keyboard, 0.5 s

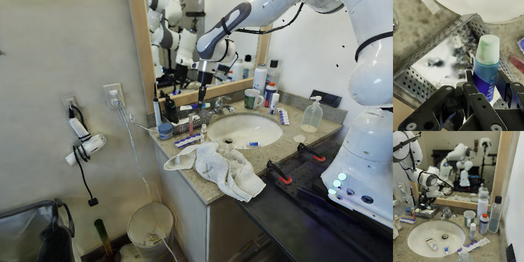R 10 401 914, -20 96 -20, -4 -21 -98, 33. Camera 512, -1 52 85, 100 1 0

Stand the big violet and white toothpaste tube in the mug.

> d60 r42 w19 i8 q9 l10 x33
